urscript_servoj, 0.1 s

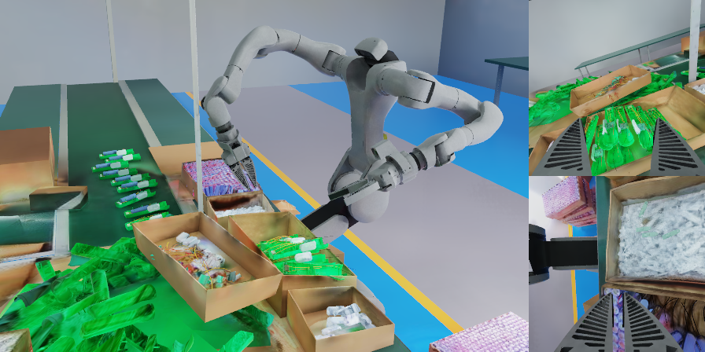R joints 31 -10 -140 -81 72 -38 66, 407 -87 99, -39 1 -92, 92 -3 -39, 16. L joints 158 -5 -54 -157 -26 12 -31, 312 410 226, 94 -3 -35, -13 -95 -28, 119. Camera 1006 1684 818, -32 -88 -34, -94 34 0
servoj([0.5381, -0.1729, -2.4518, -1.4136, 1.2620, -0.6578, 1.1535]) # right
rq_move(221) # right
servoj([2.7550, -0.0821, -0.9508, -2.7420, -0.4488, 0.2161, -0.5349]) # left
rq_move(3) # left

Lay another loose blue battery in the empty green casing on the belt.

servoj([0.5039, -0.1541, -2.4618, -1.3506, 1.2381, -0.6280, 1.2060]) # right
rq_move(219) # right
